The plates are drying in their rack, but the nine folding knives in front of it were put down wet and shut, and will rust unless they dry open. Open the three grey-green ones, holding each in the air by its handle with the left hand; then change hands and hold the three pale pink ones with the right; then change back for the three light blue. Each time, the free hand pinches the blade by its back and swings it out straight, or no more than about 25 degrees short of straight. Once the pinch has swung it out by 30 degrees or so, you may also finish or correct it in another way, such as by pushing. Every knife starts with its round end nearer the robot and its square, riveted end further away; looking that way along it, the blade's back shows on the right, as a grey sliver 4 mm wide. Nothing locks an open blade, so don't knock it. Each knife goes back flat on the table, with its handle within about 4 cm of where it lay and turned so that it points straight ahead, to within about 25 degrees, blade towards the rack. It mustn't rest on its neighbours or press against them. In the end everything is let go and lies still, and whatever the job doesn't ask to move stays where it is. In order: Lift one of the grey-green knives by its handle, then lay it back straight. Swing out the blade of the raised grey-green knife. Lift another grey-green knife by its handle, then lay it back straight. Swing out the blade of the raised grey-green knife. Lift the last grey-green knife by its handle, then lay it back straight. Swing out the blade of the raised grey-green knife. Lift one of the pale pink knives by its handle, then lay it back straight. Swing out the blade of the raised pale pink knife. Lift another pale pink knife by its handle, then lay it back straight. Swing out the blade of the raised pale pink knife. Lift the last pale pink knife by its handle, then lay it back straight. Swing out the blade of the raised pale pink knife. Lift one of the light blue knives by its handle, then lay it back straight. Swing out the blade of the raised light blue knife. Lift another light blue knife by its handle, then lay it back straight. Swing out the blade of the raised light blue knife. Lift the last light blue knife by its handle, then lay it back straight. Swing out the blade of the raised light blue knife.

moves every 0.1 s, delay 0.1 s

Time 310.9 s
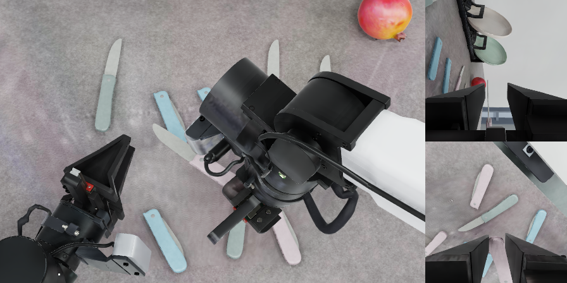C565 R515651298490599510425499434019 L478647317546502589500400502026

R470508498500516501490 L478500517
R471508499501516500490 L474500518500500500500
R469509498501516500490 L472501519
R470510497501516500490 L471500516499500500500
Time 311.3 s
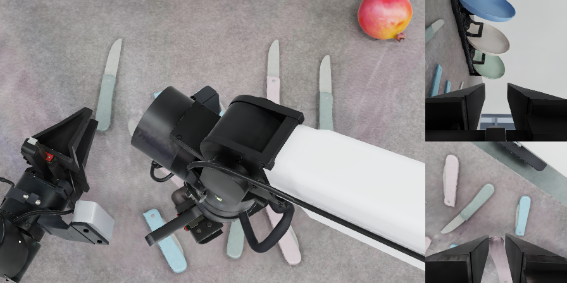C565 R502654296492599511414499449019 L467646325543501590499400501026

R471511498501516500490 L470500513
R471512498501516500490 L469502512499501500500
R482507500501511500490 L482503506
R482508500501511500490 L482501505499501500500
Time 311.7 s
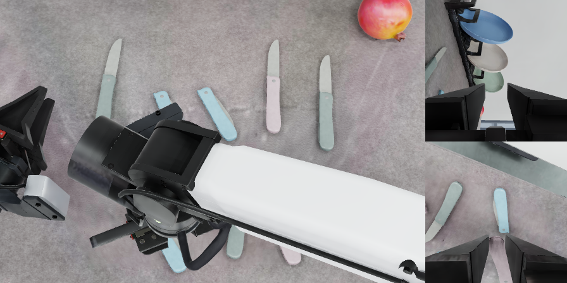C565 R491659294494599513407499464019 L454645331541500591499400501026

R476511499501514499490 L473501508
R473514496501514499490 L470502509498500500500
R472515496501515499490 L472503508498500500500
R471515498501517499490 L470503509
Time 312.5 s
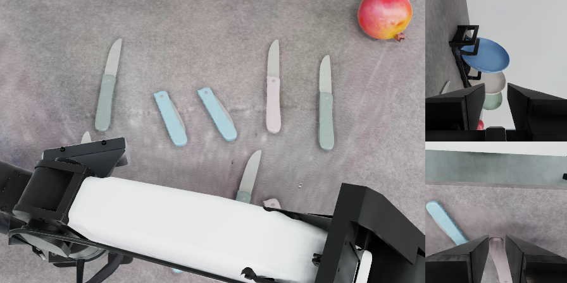C565 R469669291498599514400498497019 L432644339538500593500400500026

R490510499501514497490 L487504504497500499500
R490509500501515497490 L487504505
R494509500501511497490 L490504504498499499500
R498507500501509497490 L494504502
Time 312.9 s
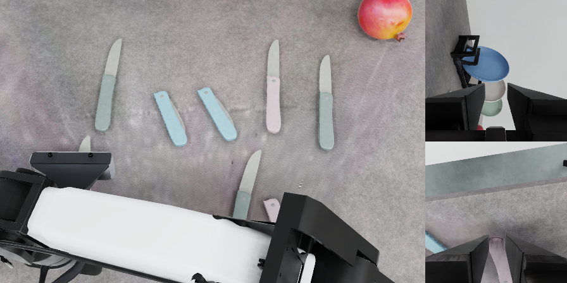C565 R463673290501599514401499514019 L425644341536500593500400500026

R496506500501509498490 L494503503
R499508501501507497490 L495503502
R502509501501504497490 L497504501
R503510502501502497490 L499504500
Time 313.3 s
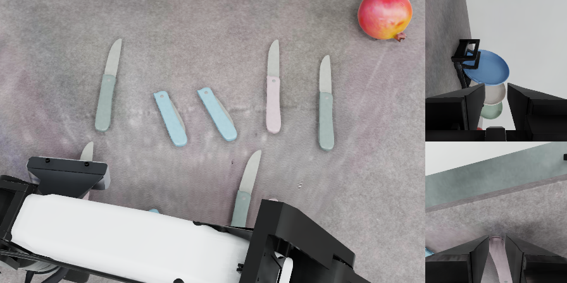C565 R460675289502599514403499523019 L423644342536500593500400500026

R503510502 L500503500
R503509502 L501503499
R504508502 L500503499
R504508502 L500504499
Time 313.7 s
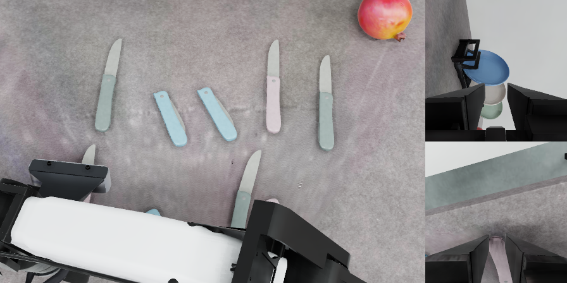C565 R460677289502599514403499524019 L423644342536500593500400500026

R504507502 L500504500
R504506502 L501503500
R504506502 L501503500
R505505502 L500503500
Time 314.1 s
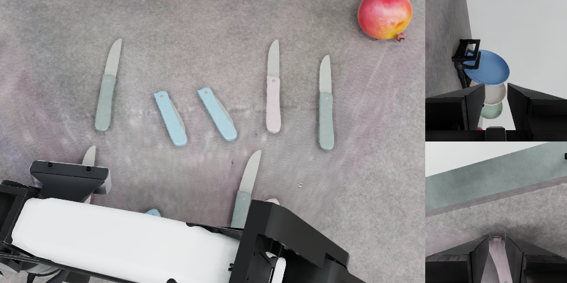C565 R460678289502599514403499524019 L423644342536500593500400501026

R505504502 L500503499
R504504502 L501503499
R504503502 L501503500
R504503502 L500503500
R504503502 L501503500
R504503502 L501503499
R504503502 L501503499
R504503502 L500503500
R504503502 L500503500
R504503502 L501503500
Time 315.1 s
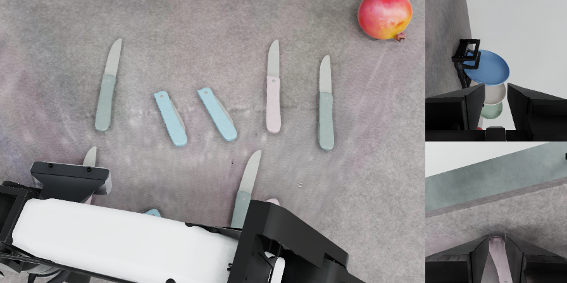C565 R460678289503599514403499524019 L423644342536500593500400500026

R504503501 L501503500
R502502501 L500503500
L501504499
L501504499
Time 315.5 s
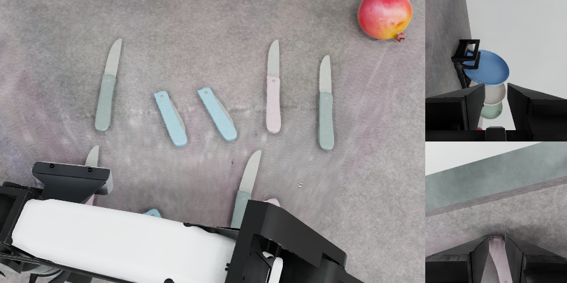C565 R461679290504599515403501524019 L423644342536500593500400500026

L501503500
L501503500
L500503500
L500503500
L500503500
L500504499
L500504499
L501503499
L501503500
L500503500
R500500500500500500517 L500503500
R500500500500500500517 L501503500
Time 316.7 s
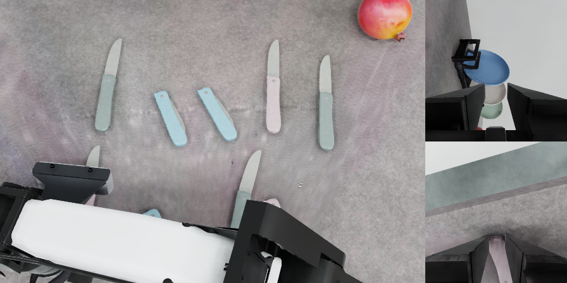C565 R461679290505599515403501524020 L423644342536500593500400500026

R500500500500500500513 L501503499
L501503499
L500503500
L500503500
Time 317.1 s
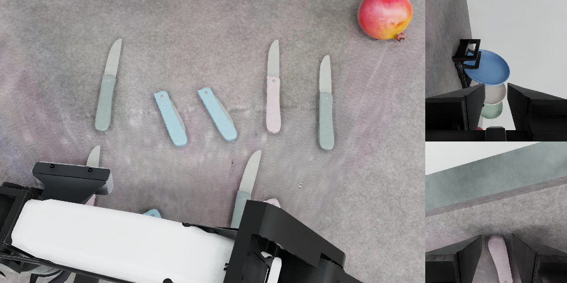C565 R461679290505599515403501524034 L423644342536500593500400501026

L501503500
R500493500 L501503500
R500487500 L501503500
R506486499500499500500 L500503500
R511487499500497500500 L500503499
R522489499500495500500 L501504499
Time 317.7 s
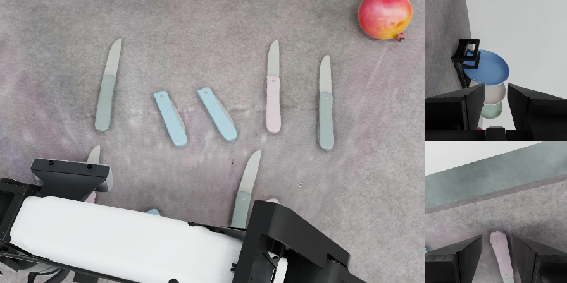C565 R462675290505599515403501524034 L423644342536500593500400500026

R531491500501493500500 L501504499
R522493501501495501500 L500503500
R521495501501495502500 L500503500
R529498500500495502500 L500503500
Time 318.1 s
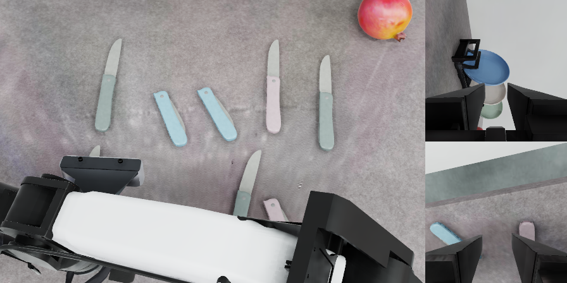C565 R473672289505599515402502518034 L423644342536500593500400500026

R534497500500495501500 L501503500
R533497500501494502500 L501503500
R533499498500493502500 L500504499
R532499499500494501500 L500504499
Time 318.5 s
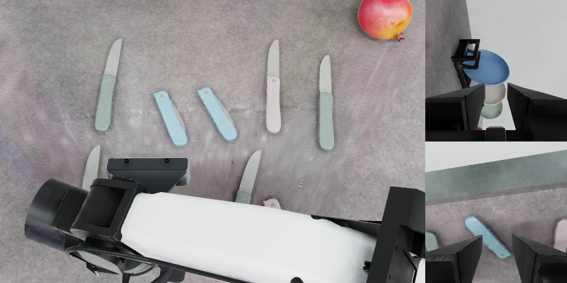C565 R487672289504599516401502513034 L423644342536500593500400500026

R533499500500494502500 L500503500
R534500499501494502500 L501503500
R532500499500494502500 L501503500
R532501499500494502500 L501504500
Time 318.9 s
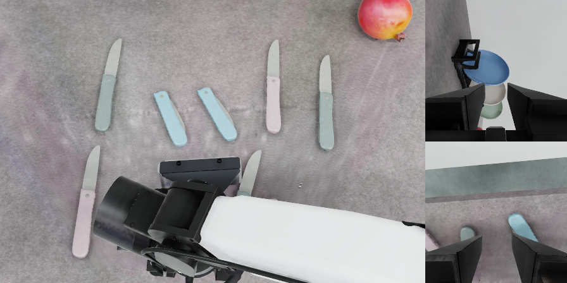C565 R502672288504599516400503507034 L423644342536500593500400500026

R533501499500493502500 L501504499
R532502498500493502500 L501503499
R530502498500493502500 L500503500
R526502498500493502500 L500503500
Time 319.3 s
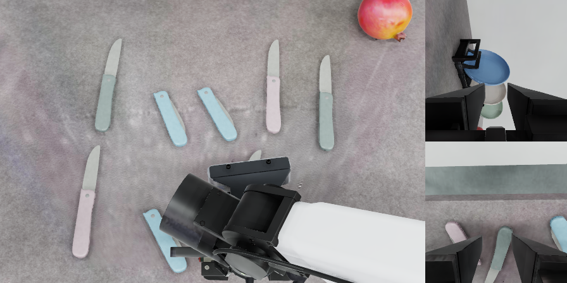C565 R516673288502599517400502500034 L423644342536501593500400501026

R521502498500494502500 L500503500
R511501499500496502500 L500503500
R508501499500496502500 L500503500
R508502499500496502500 L500503499
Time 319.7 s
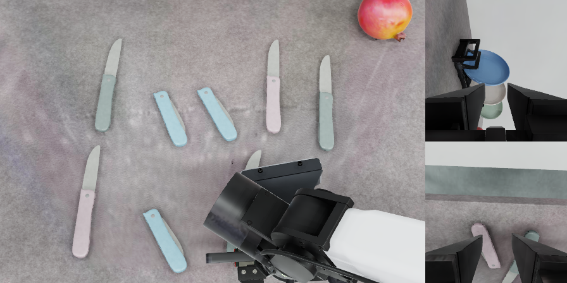C565 R524673288502599517400503495034 L423644342536500593500400501026

R509502499500496502500 L501503499
R506501499500496502500 L501503500
R503500499500497502500 L500502500
R503501499500497503500 L500502500
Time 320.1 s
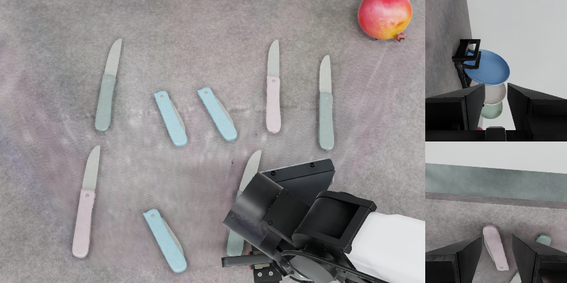C565 R528674288501599517400503492034 L423644342536501593500400501026

R504502499500497503500 L500503499
R504502499499497502500 L500504499
R501502499500497502500 L501503500
R499502499500498502500 L501503500
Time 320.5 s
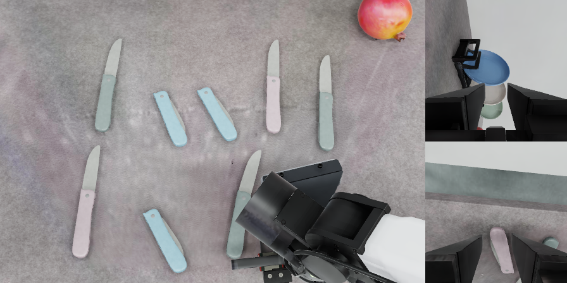C565 R530675287501599517401503490034 L423644342536500593500400501026

R497500499500498503500 L501503500
R497499500 L501503500
R497500499 L500503499
R497500499 L500503499
